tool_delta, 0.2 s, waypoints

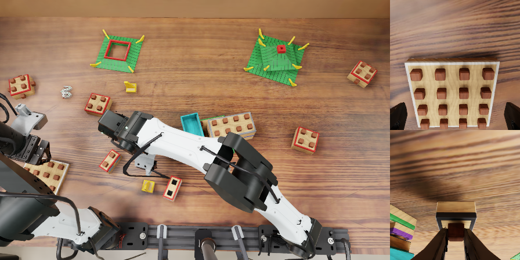R -112 785 295, 14 88 45, -96 2 27, 12. L -444 738 217, 1 100 -1, 97 -1 -24, 80. Camera 837, -1 93 36, 100 1 0

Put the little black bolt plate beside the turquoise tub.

R500500500500500500488 L500500501500500500501
